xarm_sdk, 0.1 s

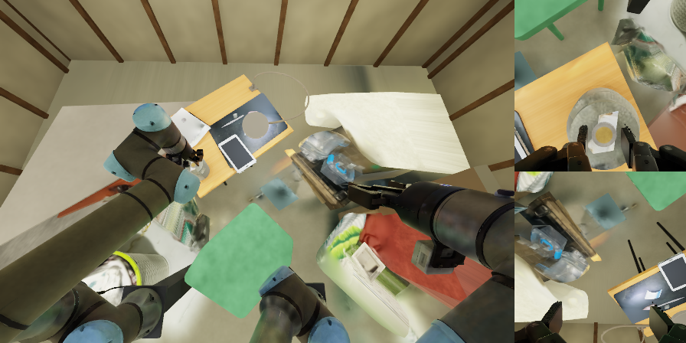R 373 -364 423, 47 1 -88, -1 100 0, 88. L 544 147 115, -1 0 -100, -16 99 0, 37. Camera 283 -106 789, 32 -2 -95, -1 -100 2
right.set_servo_cartesian([372.9, -363.9, 423.1, 179.8, 27.9, -179.3])
right.set_gripper_position(850)
left.set_servo_cartesian([544.4, 146.8, 114.7, 179.8, -0.3, -170.5])
left.set_gripper_position(356)

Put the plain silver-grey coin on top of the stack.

left.set_servo_cartesian([591.9, 165.2, 120.3, 180.0, -0.1, -170.5])
left.set_gripper_position(354)
